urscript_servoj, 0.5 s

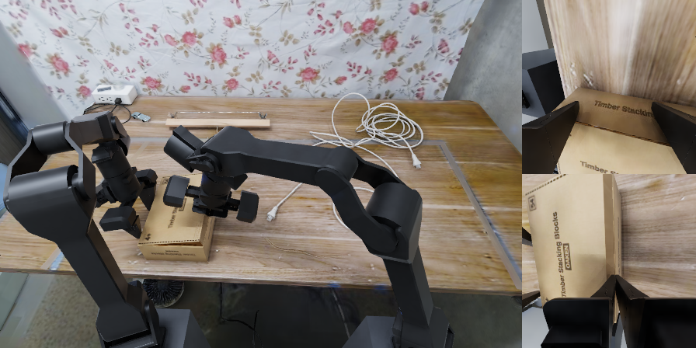R joints 59 119 101 -54 2 62, 246 156 91, 19 26 -95, -3 -96 -27, 0. L joints 19 104 71 -74 6 -74, 248 316 51, -23 -19 -96, 97 4 -24, 85. Camera -133 19 627, 68 3 -73, 4 -100 -1
servoj([1.0338, 2.0754, 1.7679, -0.9362, 0.0270, 1.0852]) # right
rq_move(255) # right
servoj([0.3268, 1.8112, 1.2465, -1.2853, 0.1023, -1.2894]) # left
rq_move(2) # left

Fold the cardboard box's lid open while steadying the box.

servoj([1.0153, 2.0437, 1.8225, -0.9549, -0.0439, 1.1764]) # right
servoj([0.3230, 1.8145, 1.2386, -1.2800, 0.1068, -1.2913]) # left
rq_move(0) # left
